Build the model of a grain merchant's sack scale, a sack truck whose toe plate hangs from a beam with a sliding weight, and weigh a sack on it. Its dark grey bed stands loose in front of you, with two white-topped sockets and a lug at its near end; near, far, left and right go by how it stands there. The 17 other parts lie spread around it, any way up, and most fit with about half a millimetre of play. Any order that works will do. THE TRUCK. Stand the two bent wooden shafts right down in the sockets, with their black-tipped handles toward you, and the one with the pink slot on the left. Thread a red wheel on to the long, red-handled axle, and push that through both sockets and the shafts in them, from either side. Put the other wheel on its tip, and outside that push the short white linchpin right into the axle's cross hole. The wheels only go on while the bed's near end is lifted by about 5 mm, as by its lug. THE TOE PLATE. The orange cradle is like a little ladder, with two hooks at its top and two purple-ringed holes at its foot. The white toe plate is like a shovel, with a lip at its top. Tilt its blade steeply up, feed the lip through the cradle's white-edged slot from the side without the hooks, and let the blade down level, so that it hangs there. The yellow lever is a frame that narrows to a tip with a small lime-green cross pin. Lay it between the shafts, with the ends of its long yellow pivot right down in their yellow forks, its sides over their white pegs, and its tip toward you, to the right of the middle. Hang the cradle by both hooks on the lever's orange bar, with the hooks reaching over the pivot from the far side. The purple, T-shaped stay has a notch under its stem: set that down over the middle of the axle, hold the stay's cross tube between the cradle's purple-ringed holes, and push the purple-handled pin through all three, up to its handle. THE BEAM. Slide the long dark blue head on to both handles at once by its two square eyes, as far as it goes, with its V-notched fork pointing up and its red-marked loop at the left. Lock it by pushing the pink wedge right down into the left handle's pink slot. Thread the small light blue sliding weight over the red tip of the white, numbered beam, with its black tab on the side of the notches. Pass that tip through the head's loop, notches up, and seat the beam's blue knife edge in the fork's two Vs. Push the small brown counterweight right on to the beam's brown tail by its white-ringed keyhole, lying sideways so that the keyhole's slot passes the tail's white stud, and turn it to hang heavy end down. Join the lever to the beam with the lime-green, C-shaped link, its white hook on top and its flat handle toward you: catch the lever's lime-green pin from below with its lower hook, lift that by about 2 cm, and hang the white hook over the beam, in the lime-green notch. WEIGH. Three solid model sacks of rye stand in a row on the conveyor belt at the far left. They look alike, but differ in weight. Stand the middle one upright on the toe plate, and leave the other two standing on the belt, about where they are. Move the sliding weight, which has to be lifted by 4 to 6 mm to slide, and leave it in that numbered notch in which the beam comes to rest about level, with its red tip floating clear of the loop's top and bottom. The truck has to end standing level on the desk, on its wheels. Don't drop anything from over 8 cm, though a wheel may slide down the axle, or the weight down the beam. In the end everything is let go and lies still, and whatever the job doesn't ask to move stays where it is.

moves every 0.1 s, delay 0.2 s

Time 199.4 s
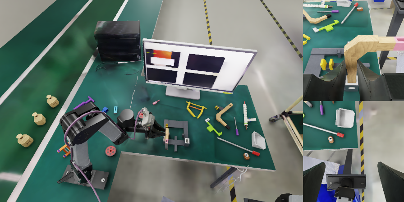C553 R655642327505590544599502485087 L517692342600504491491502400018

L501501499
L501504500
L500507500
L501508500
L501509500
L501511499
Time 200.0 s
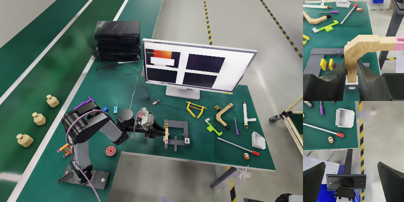C553 R655642327505590544599502485087 L517693342599503490490501400018

L501511499
L501509499
L502508500
L502508500
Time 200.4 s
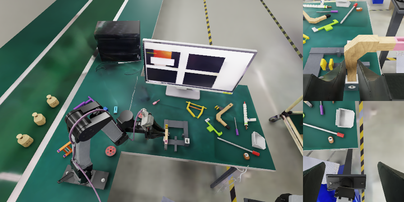C553 R655642327505590544599502485087 L517694342599502490490502401018

L502508500
L502508500
L502508500
L502508500
L501507500
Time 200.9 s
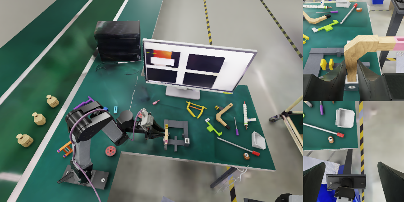C553 R655642327505590544599502485087 L517694342599502490490502401018

L501506501
L501506501
L501505501
L500503501
